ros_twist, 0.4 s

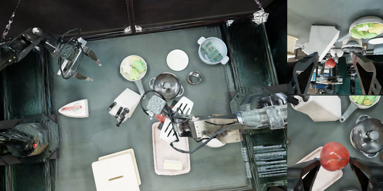R 20 -82 137, 20 22 -96, 77 -64 1, 56. L 224 166 138, -48 -67 -56, 82 -57 -3, 61. Camera 12 0 820, 14 -1 -99, -13 -99 -1

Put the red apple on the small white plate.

right_twist: {linear: {x: 0.205, y: -0.091, z: 0.011}, angular: {x: 0.02, y: 0.00, z: -0.57}}
right_gripper: {position: 0.051}
left_twist: {linear: {x: 0.000, y: 0.000, z: 0.000}, angular: {x: 0.00, y: 0.00, z: 0.00}}
left_gripper: {position: 0.062}
